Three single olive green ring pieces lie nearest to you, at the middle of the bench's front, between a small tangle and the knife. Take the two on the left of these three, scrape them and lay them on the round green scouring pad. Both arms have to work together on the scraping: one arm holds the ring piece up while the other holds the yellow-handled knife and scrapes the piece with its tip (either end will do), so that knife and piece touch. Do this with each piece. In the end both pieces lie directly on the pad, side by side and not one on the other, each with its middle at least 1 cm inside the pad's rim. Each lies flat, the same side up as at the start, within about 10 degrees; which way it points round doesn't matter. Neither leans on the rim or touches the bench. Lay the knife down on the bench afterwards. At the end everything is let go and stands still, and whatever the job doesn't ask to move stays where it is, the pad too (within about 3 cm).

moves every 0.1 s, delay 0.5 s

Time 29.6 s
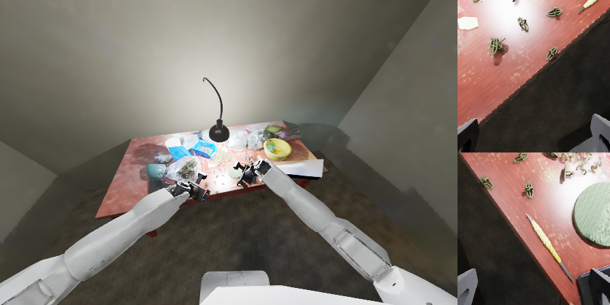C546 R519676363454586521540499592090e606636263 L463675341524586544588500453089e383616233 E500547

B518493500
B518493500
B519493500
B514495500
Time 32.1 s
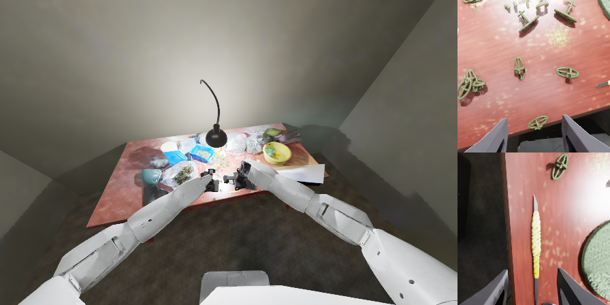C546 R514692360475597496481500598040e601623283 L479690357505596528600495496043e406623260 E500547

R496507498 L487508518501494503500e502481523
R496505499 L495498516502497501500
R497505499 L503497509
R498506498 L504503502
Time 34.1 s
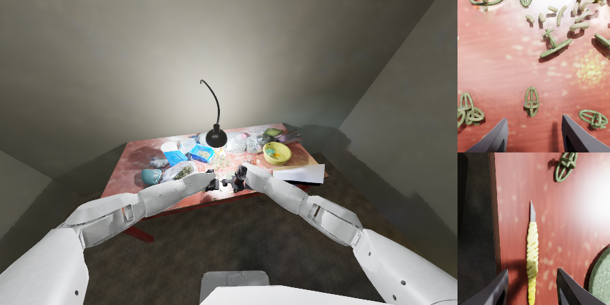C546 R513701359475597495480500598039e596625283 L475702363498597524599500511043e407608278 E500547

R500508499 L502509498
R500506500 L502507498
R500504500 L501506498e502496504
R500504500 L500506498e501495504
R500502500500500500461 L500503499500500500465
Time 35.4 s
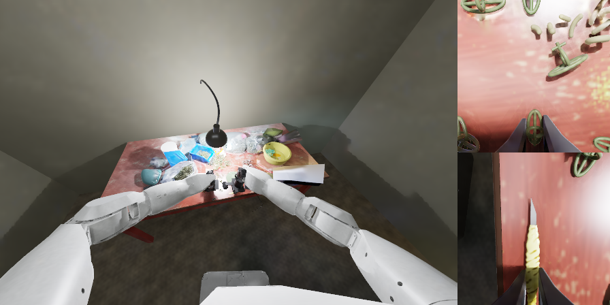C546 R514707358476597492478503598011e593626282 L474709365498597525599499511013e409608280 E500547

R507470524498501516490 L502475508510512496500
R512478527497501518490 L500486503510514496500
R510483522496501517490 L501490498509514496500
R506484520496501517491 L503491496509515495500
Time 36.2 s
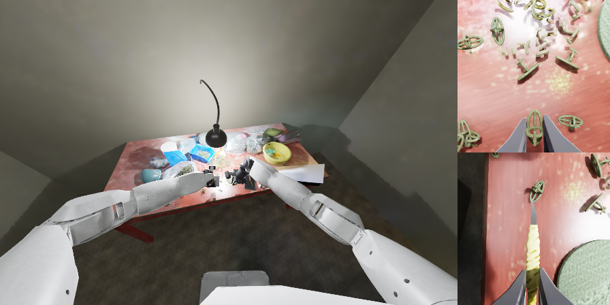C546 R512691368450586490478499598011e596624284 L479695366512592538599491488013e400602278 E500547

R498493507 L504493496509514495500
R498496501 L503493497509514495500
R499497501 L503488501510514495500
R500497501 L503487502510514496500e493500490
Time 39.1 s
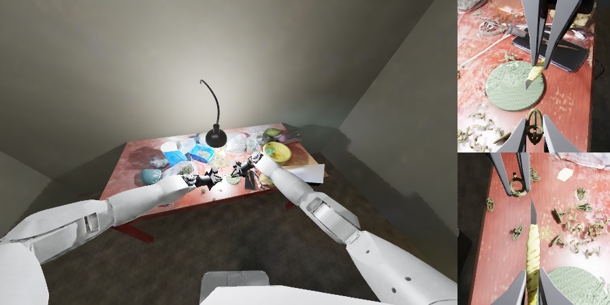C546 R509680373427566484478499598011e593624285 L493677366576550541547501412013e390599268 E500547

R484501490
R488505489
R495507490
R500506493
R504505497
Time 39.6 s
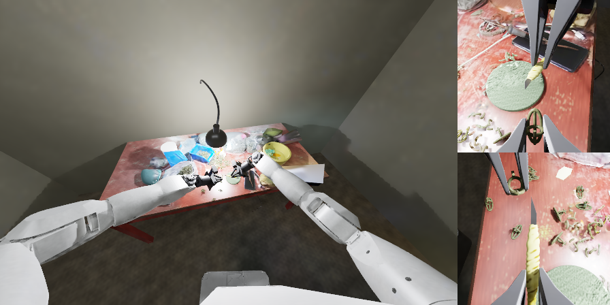C546 R508680373427566485480499598011e593624284 L493677366576550541547501412013e390599268 E500547

R506505498 L501498500
R508505500
R511506501
R508498506
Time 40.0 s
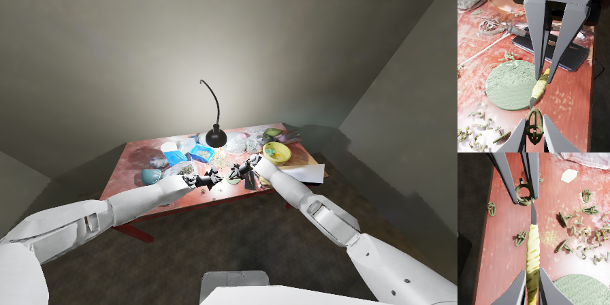C546 R506683370426566486480499598011e593626283 L493677366576550541547501412013e390599268 E500547

R502489511
R491485506
R484484503
R484489498
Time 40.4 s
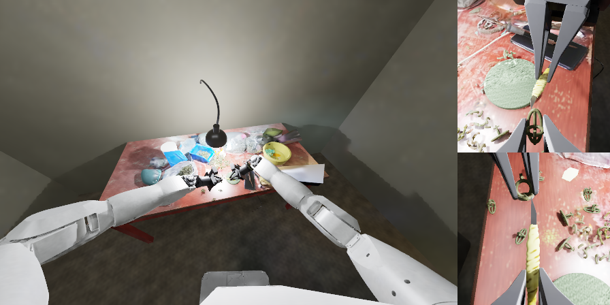C546 R508684370426566485479499598011e593626283 L493678366576550541547501412013e390599268 E500547

R488496494
R492502492
R494504491
R497505493
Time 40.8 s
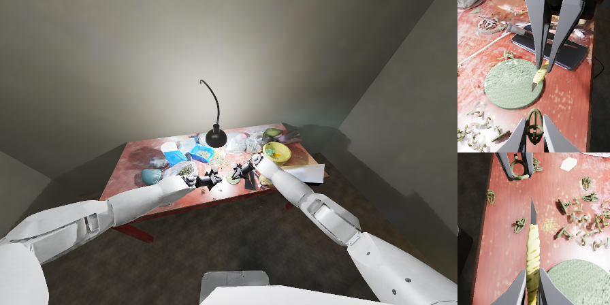C546 R509682372427567485480500598011e593625283 L493678366576550541547501412013e390599268 E500547

R500504495
R501502498
R502503498
R504504497
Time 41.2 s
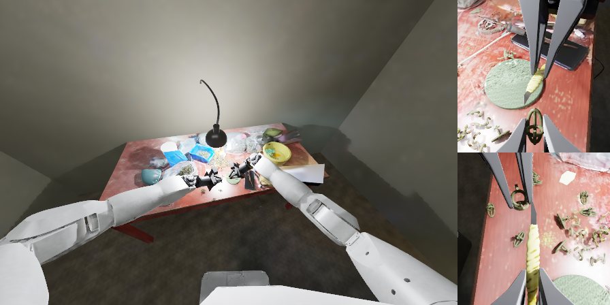C546 R505682370427566485479499598011e593625283 L493678366576550541547501412013e390599268 E500547

R504503497
R503503497
R501501498
hold
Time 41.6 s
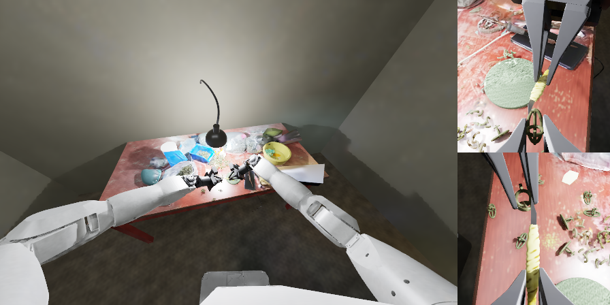C546 R505683369426566485480499598011e593626282 L493678365576550541547501412013e390599268 E500547

hold
hold
hold
R504503500
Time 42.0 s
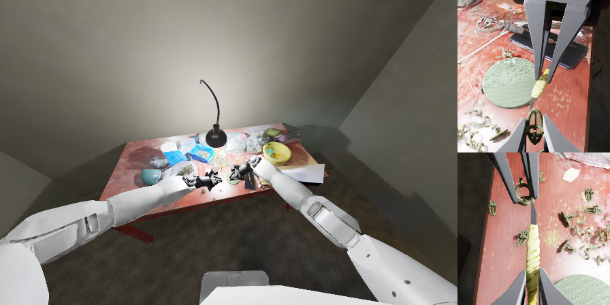C546 R506683369426566486480499598011e593626282 L493678365576550541547500412013e390600268 E500547

R509506501
R522502502
R533496502
R539495504
R540489504 L505504508497500504500
R537485501 L511509515494499509500
R534483499 L517508520494499511500
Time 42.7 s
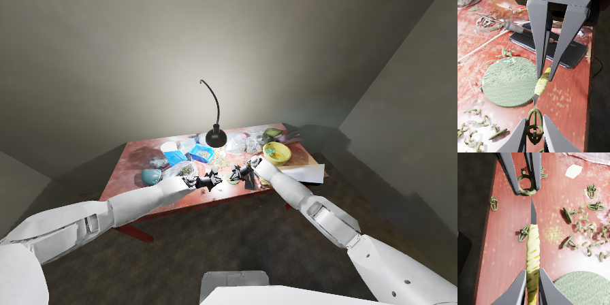C546 R509685368427566484478499597011e595626281 L493679365576550541547500412013e390600268 E500547

R535484499 L519505521495499510500
R537484499 L519507520494499510500e526506521
R536484500 L516511518493499511500e528507520
R522490501 L519512521493499513500
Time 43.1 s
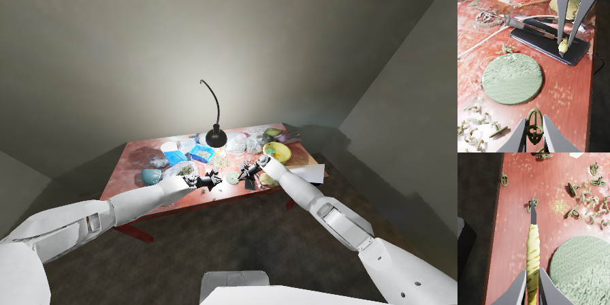C546 R523682369427566484478499598011e604625279 L493682367572557539548499412013e393600271 E500547

R508495501 L522516521491499515500
R500498500 L519509515494500509500
R495498499 L521503520495500509500
R496498500 L516511523492498513500
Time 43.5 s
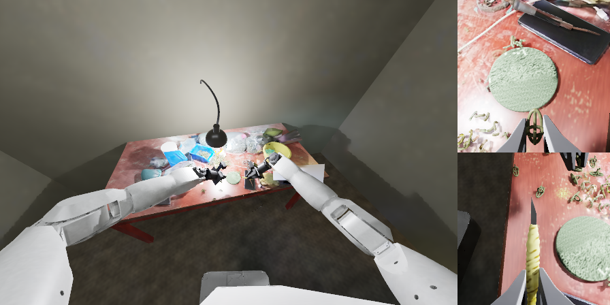C546 R537676368427566484478500598011e612623277 L499683377562570536551500414013e403601281 E500547

R497498500 L510509520496498511500e537502517
R497498501 L517510512495500510500e539504514
R498498501 L514519507491499513500
R499498500 L505528504491498516500
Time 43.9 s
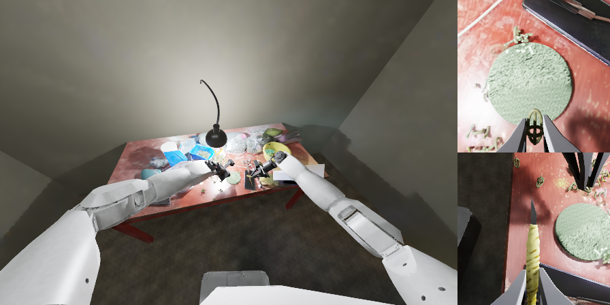C546 R541675369427567485479499598011e616622276 L507690382550583527551497414013e416602290 E500547

L508524500492498513500
L507517500496499507500
L505512500
L498509500
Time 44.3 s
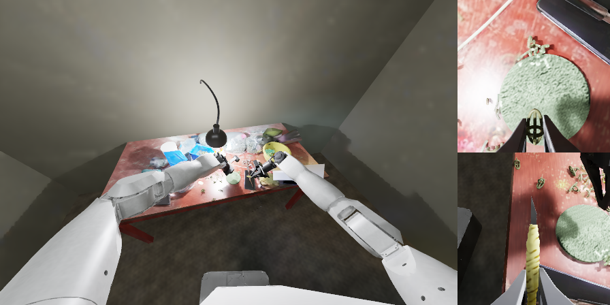C546 R540675369427567485479499598011e615622276 L508695391532592521555500416013e431602297 E500547

L494509500e505508495
L497505499499500501519e504507496
L500506494498500500519
L502503495499500500512
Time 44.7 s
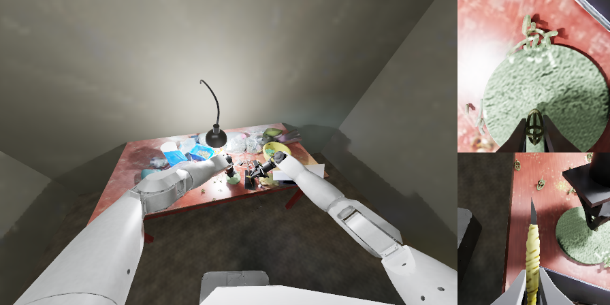C546 R540675369427567485479499598011e615622276 L512704390522597514555500417013e444604300 E500547

L501501498
L499501498
L499501498
L499494498
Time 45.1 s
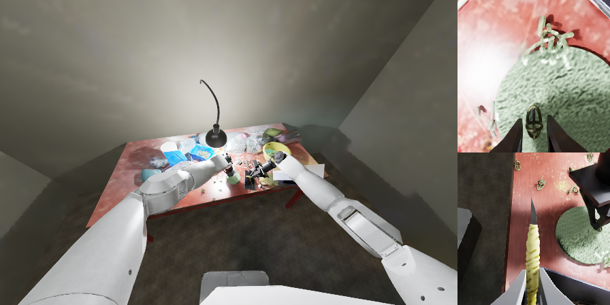C546 R540675369427567485479499598011e615622276 L510705391520597515556501417030e446605300 E500547

L499486498
L499476500
L496471503
L488476493501501500500
L481484481501503500500
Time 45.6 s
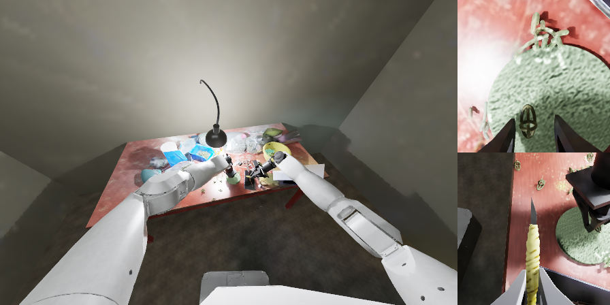C546 R540675369427567485479499598011e615622276 L510705390520597514556500417031e445605300 E500547

L476494475500503500500
L472500472499503501505
L473501468499503501505
L478498471499503500500
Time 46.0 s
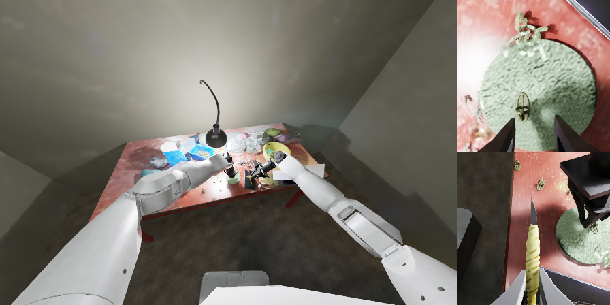C546 R540675369427567485479499598011e615622276 L511697388520597514555500416031e438603299 E500547

L478496473500503500500
L476496472500503500500
L477497473500503500500
L475498472500503501500
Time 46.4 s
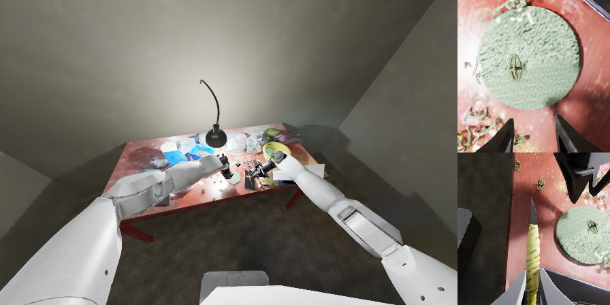C546 R540675369427567485479499598011e615622276 L502694377521597513550500414035e424601295 E500547

L476497470500503501500
L479496472500503500500
L478497473500503500506
L478497473500504500506
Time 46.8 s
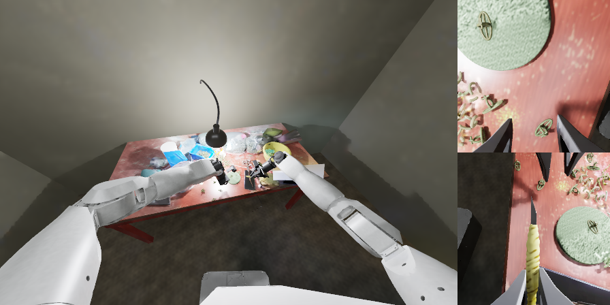C546 R540675369427567485479499598011e615622276 L495693366523597511546500411035e411600289 E500547

L479497474500503500500
L485497485
L492506492
L497513495501501500500
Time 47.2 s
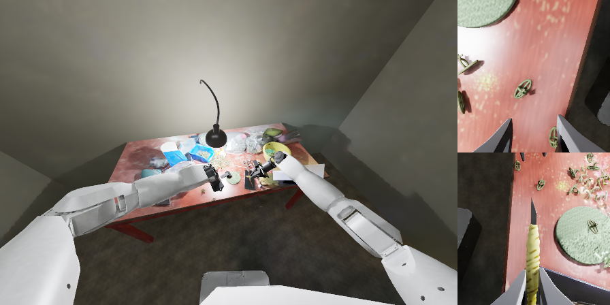C546 R540675369427567485479499598011e615622276 L488692355522597510542500409038e401597282 E500547

L498516493
L497514493
L498510497
L499507499e502507495
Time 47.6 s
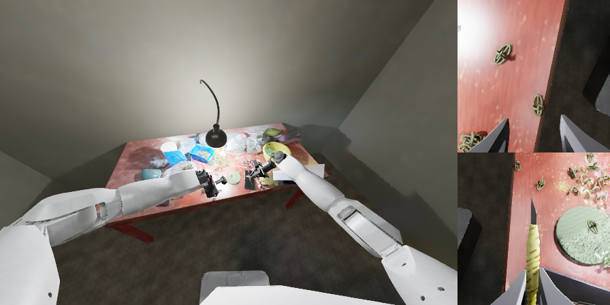C546 R540675369427567485479499598011e615622276 L482692348523597510540500408041e394595277 E500547

L499506498500501500500e502508495
L500507495
L500506497
L501506500
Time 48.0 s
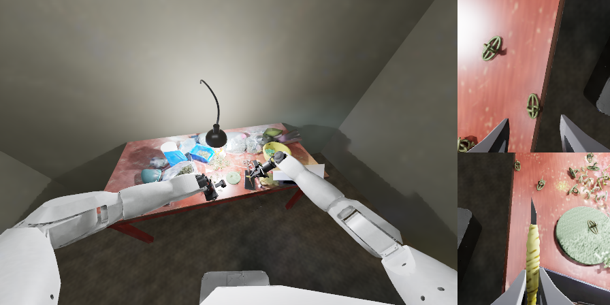C546 R540675369427567485479499598011e615622276 L481698346523597510539500408041e394597275 E500547

L501504501
L500503499
hold
hold
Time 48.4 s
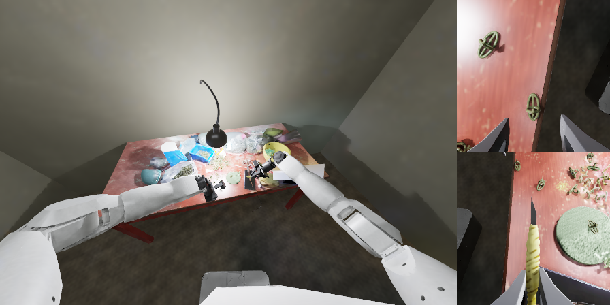C546 R540675369427567485479499598011e615622276 L480700345523597510539500408041e395599274 E500547

hold
hold
L499506500
L497513500500499500500
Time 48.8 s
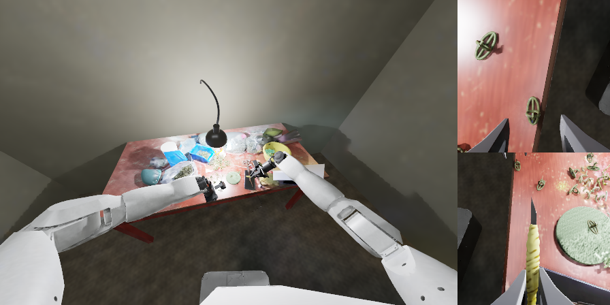C546 R540675369427567485479499598011e615622276 L480701346523597510539500408041e396600274 E500547

L498515499
L500513498
L502508499
L502505501
L501504501e503506496
L500504500e503507496
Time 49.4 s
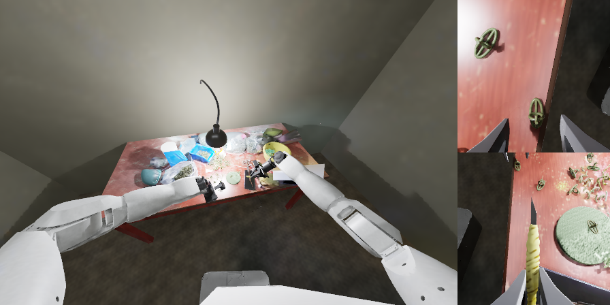C546 R540675369427567485479499598011e615622276 L479705346523597510539500408041e396601274 E500547

L500504497499500500468
L501501498499500500468
L502500496499500499482
L501501496
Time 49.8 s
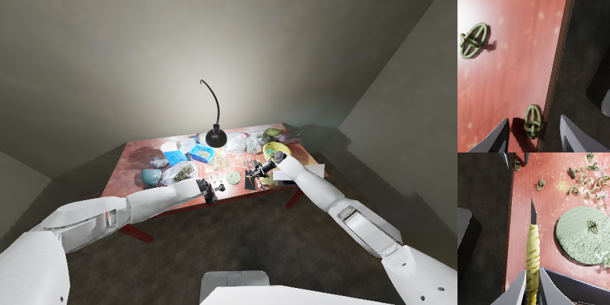C546 R540675369427567485479499598011e615622276 L479708346522597511539501408041e398603274 E500547

L501501496499500500495
L501502496499500500495
L501487498500500499504
L503471500
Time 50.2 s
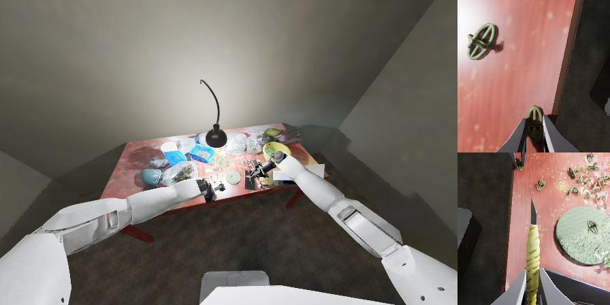C546 R540675369427567485479499598011e615622276 L479708347522597511539502408013e398604273 E500547

L502468504500500498500
L501472514504499492500
L505472524508499486500
L504476521508499484500
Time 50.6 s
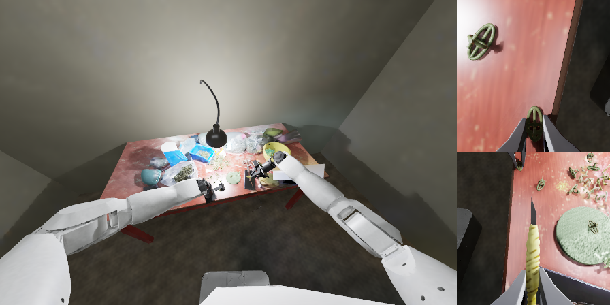C546 R540675369427567485479499598011e615622276 L480708346523597511539501408013e397604273 E500547

L505480518507499485500
R486502505 L505484514506499486500
R472506510 L505484514506500487500
R466506510 L503486513505499490500
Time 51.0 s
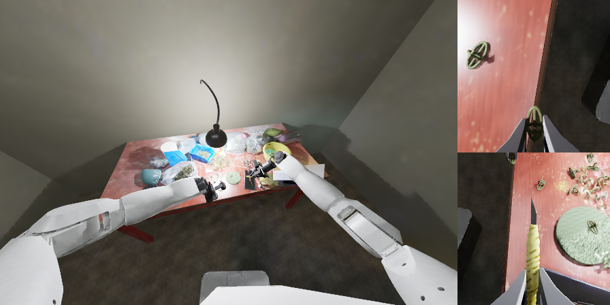C546 R540675369427567485479499598011e615622276 L484698348534593514538500408013e394602271 E500547

R461502510 L503485515505499490500
R463502512 L505482516505500488500
R470503512 L504485514505500490500
R469504510 L503486514505499491500
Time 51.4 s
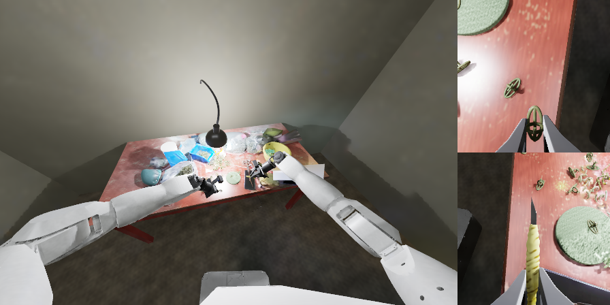C546 R537678370427567485480500598011e612622278 L487691353553582522538500407013e391602268 E500547

R470504510 L504486513504499490500
R471503509 L503486513504499491500
R477501507 L502489510503500494500
R486497502 L504488510504500493500
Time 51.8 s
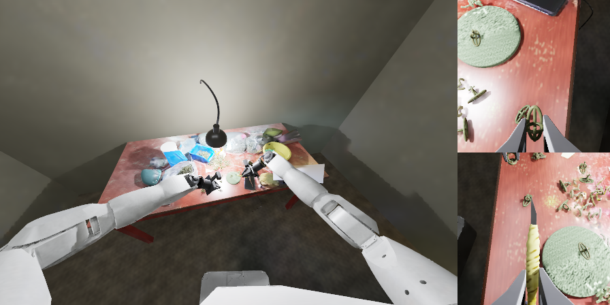C546 R523679374427566484479500598011e601623283 L490686358565571527538500407013e391603266 E500547

R492495497 L505487512504500492500e504507497
R495495495 L505488511504500493500
R498497497 L505492507503500494500
R501499497 L504493505502500495500
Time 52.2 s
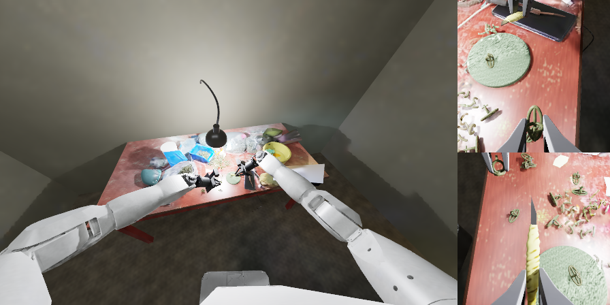C546 R513681377427566484479500598011e593622286 L491682361573562531539500408013e391604265 E500547

R500499496 L502494505
R499497495 L500494505
R499498496 L500493505
R500499497 L500493505
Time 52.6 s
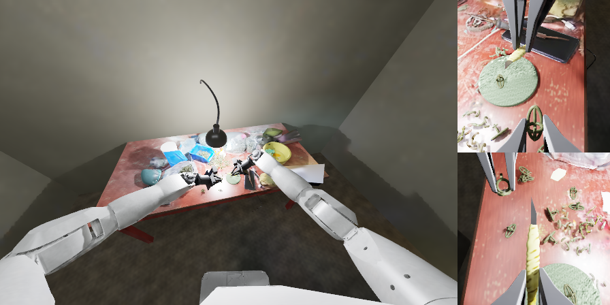C546 R509679376426566484478499598011e592622287 L492678365579552533539501408013e392606264 E500547

R500499498 L500493505
L500495503
L500497502
R502501500 L500498501
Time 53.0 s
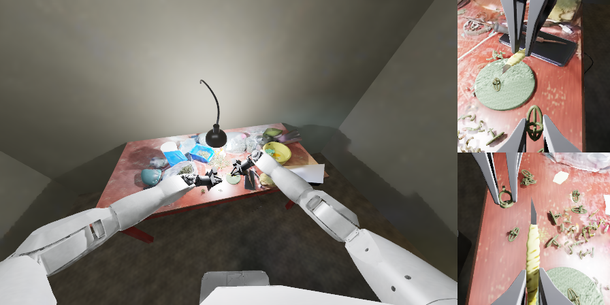C546 R508678374426566484478499598011e592623286 L493679365580550533539500408013e393607264 E500547

R503501500
R502500500
hold
hold
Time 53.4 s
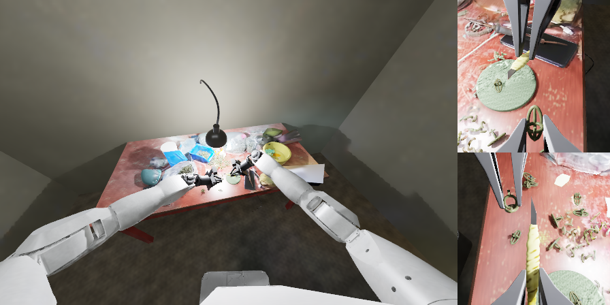C546 R507678374426566484479499598011e593623285 L493678365580550534539500408013e393607264 E500547

hold
R495506493
R490512487
R490514483
R492512485
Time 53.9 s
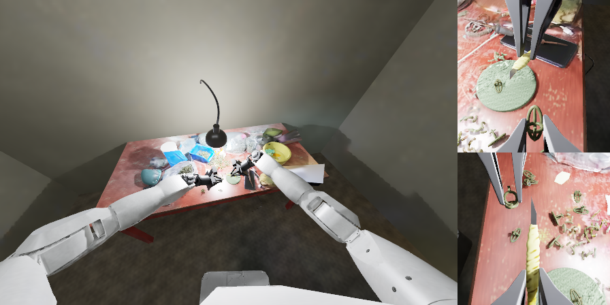C546 R508678374427566484479499598011e593624285 L493678365580550534539500408013e393607264 E500547

R497507491
R502506495 L500498501
R506505497 L499498502
R510506499 L500498501
R511507499 L499498501
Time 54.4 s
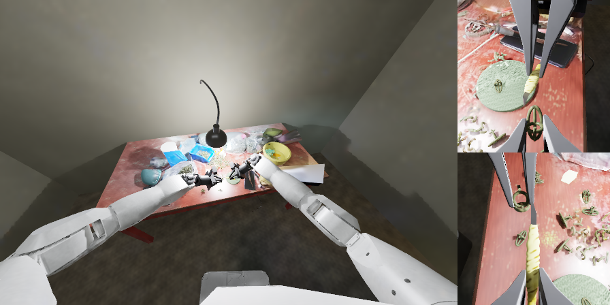C546 R505683369426566485479499598011e593626283 L493678365580550533538500408013e393607264 E500547

R512507500 L499498501
R508498505 L499498501
R502489511
R492486506
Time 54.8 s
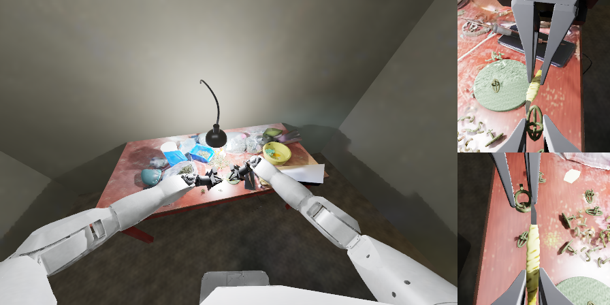C546 R506684369426566486479498598011e593627281 L493679364580550533538500408013e393607264 E500547

R485484503
R486489498
R489497495
R492502493
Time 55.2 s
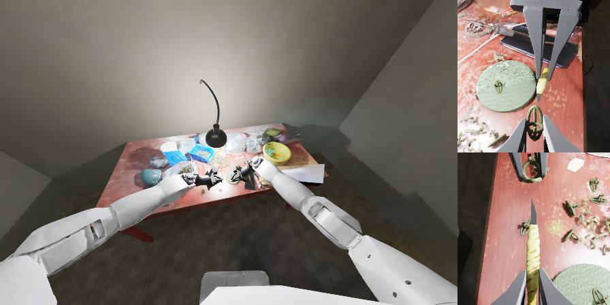C546 R510686369427567484479500598011e594626282 L493678365580550534539500408013e393607264 E500547

R493504491
R498505493
R501505495
R502504496
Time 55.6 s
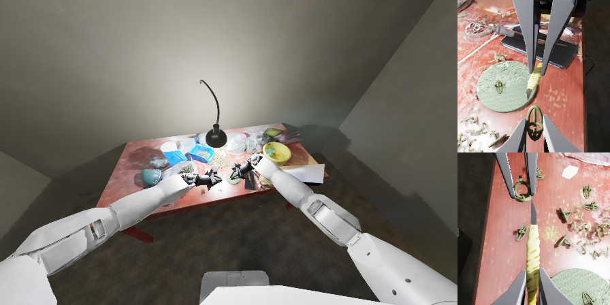C546 R507682370427567485479499598011e594625283 L493678365580550534539500408013e393607264 E500547

R502504496 L500498501
R504505496 L500498501
R503504495 L500498502
R503503496 L500498502
